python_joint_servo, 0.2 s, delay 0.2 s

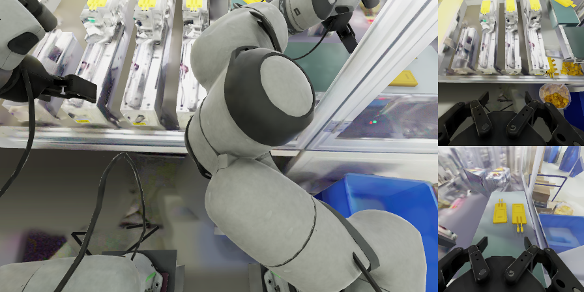R joints -120 -64 94 -102 20 124 69, 643 -449 299, -1 -75 -66, -100 2 -2, 88. L joints 4 -63 5 -162 3 126 8, 349 290 381, 46 1 -89, -3 -100 -3, 88. Camera 49 0 719, 48 -3 -88, -2 -100 2
right.servo_j([-2.101, -1.116, 1.636, -1.774, 0.356, 2.170, 1.206])
right.gripper.move(0.088)
left.servo_j([0.069, -1.097, 0.091, -2.820, 0.046, 2.200, 0.135])
left.gripper.move(0.088)

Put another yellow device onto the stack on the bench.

right.servo_j([-2.103, -1.106, 1.617, -1.780, 0.358, 2.107, 1.209])
